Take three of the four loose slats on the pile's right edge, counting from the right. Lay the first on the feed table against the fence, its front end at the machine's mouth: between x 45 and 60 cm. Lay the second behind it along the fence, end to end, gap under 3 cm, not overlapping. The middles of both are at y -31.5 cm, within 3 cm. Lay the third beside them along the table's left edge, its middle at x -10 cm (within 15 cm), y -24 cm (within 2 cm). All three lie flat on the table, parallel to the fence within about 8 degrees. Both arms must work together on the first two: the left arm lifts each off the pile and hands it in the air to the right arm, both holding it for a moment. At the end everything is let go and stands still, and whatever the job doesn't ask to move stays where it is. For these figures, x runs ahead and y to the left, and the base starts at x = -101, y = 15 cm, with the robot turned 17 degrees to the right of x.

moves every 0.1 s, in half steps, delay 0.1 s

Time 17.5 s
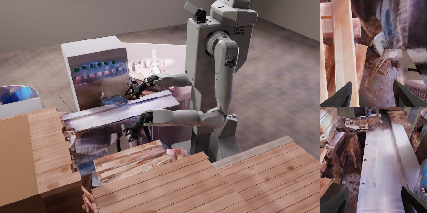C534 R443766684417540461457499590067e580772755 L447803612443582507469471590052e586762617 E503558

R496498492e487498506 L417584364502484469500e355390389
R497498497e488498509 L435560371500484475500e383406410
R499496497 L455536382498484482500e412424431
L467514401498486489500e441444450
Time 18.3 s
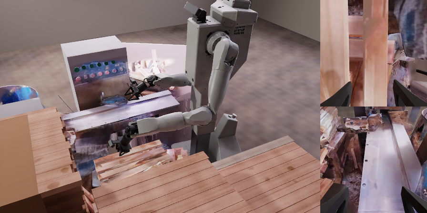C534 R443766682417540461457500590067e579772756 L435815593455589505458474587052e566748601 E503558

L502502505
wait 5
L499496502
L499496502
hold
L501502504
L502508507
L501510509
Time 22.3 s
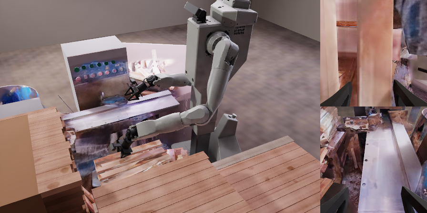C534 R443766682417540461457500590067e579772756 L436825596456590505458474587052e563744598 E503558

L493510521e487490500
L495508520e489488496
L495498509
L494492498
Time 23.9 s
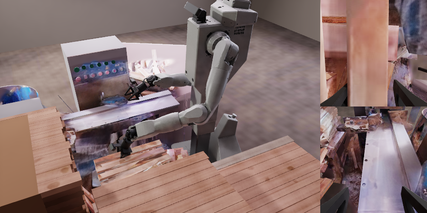C534 R443766682417540461457500590067e579772756 L435827599457590506459474587052e561743598 E503558

R507502487 L500496500500500500460
R509506480501502498500 L499498502500500500460
R511510474 L499498502500500500460
R516510466503502499500e495496496 L499496502500500500460
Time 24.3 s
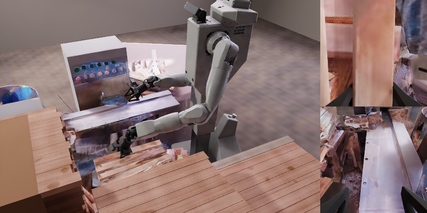C534 R443768681417541462458499591067e579772755 L435828599457590506459475587041e561743597 E503558

R518512462503504499500e494498498 L499496504e496484488
R520514454503502497500 L501476498e502480477
R517516459505504498500 L501450490
R511506468e491498497 L498456493e510488482
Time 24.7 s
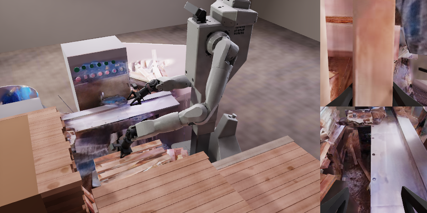C534 R447772674417544466461497592067e579772754 L436826599457590505458475587041e561741595 E503558

R507496479e479500518 L498478493e505492493
R505502479504502501500 L499462504
R498504493505504504500e484498509 L501466504e504490489
R517512459503502499500 L492440510
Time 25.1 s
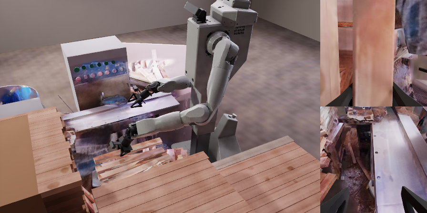C534 R448773670417545468462496592067e577772754 L436822597457590504458476587041e563740593 E503558

R514506467e485498501 L494456500e501484485
R507510469504504499500e483496488 L481430519
R502502477e477498500 L483446519e490484492
R503508467504504499500 L470420542
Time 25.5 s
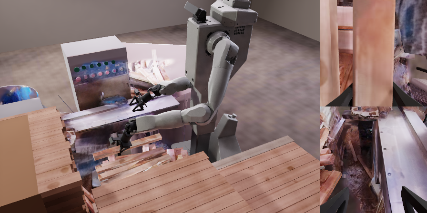C534 R452776663417546470463494593067e575772752 L435812599458591504457476587041e563738591 E503558

R504510453 L454402558499502504490
R500508464e474496489 L460424547e473492511
R502502458e469496493 L446416562502504507490
R489502464 L438422573486504514490
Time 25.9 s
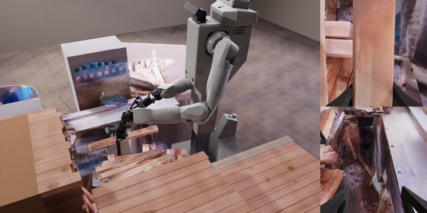C534 R453779655417548471464494593067e572771748 L429799606456590503457476587041e559737591 E503558

R482508466 L420416586472504524490
R489506460 L411418596474506531490e440482532
R492500457e471492479 L418430594478506526490e439480533
R491498465e469492487 L433442563480504520490
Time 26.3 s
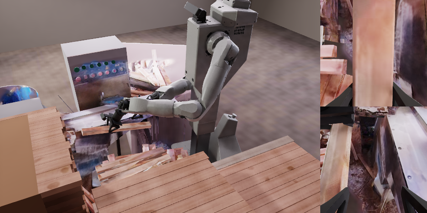C534 R451782649417548472465493593067e567771746 L416787620444582490462486591041e551736597 E503558

R486496474 L442446543483502517490
R485498488 L461460533490502511490
R492500487 L475474523493500508490
R497496490 L487484512
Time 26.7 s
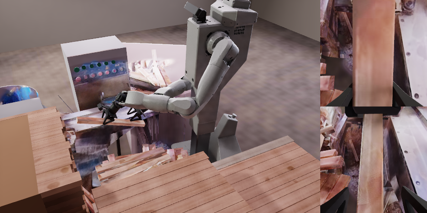C534 R449783645416547472464492593067e563770743 L407780629436575484465491593041e544734601 E503558

R498492493e492496499 L492488506
R499492496 L494490504
R499492496 L494488506
R500494500 L495488507
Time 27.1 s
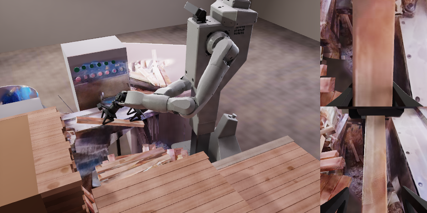C534 R449782644417547472465493593067e562770743 L407780628436575482465492593041e544734602 E503558

L495488507
L496488505
L497490503
R501496498 L497490503
R501496498 L497490503
R501496498 L497492503
R501496498 L497492503
R501496498 L497494503
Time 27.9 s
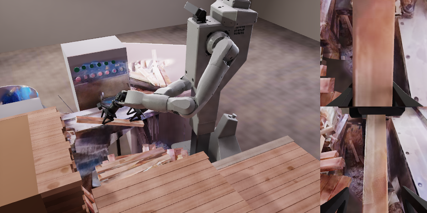C534 R448782644416547472465493593067e562770743 L406779629436574482465492593041e543734602 E503558

R501496498 L499494502
R501496498 L499494502
L500496500
L498496499
L498496499
L498496499
L498494499
L500494500
L499496502
L499496502
R480508495 L500496500
R465516492500502500500
R467514492
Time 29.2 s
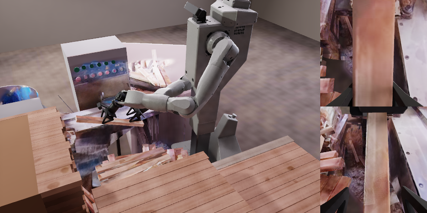C534 R447784644416547472465493593067e561770742 L406779629435574482465492593041e543734602 E503558

R470506494
R476506491
R477506492e470492500 L500496500
R485502495499502502500e473494505
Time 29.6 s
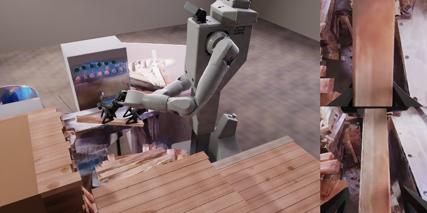C534 R442787642416547473466493594067e556769740 L406779629435574482465492593041e543734602 E503558

R484498496
R484506503
R485510501
R487508500
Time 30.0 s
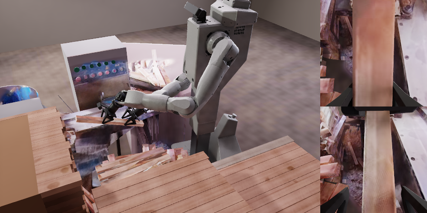C534 R439788641415546473466493594067e553768740 L406779629435574482465492593041e543734602 E503558

R485504499
R490498499
R494496500e485496507
R498496499e488496509
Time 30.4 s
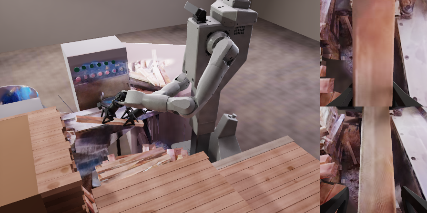C534 R438790641416546473466493594067e551768740 L406779629435574482465492593041e543734602 E503558

R495494502
R494496506
R496498505
R497496503
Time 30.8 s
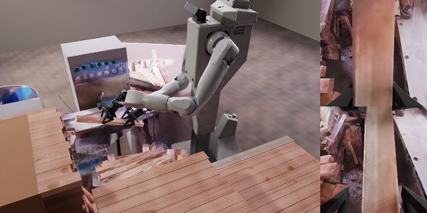C534 R438790640416546473466493594067e550768740 L406779629435574482465492593041e543734602 E503558

R499496502
R499496502
R499496502
R499496502
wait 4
R500498500500500500460
R500498500500500500460
R500496500500500500460
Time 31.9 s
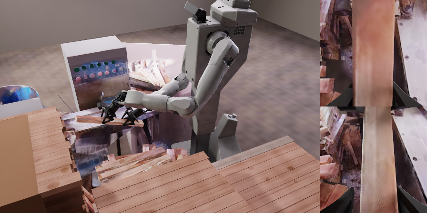C534 R437790641415546473466493594047e550768741 L406779629435574482465492593041e543734602 E503558

R501496496500498500460
R501496496500498500460
R501496498500498500460
R501496498
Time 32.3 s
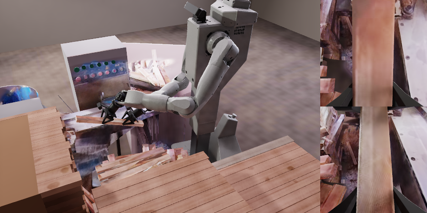C534 R437790641415546474467492594040e550768741 L406779629435574481464492593040e543734602 E503558

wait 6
R501496498
hold
hold
hold
hold
hold
L500496500500500500515
L500498500500500500515
L500498500500500500515
R497492501
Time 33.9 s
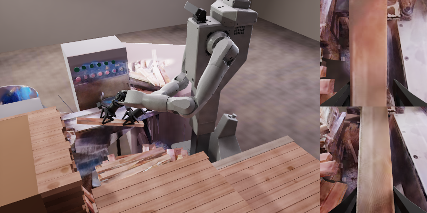C534 R438791641417548473465493593041e550768741 L406778629435574482465492593052e543734602 E503558

R497488501 L504504501
R497490501 L504504499
R498492499 L504504499
R498492499 L504504499
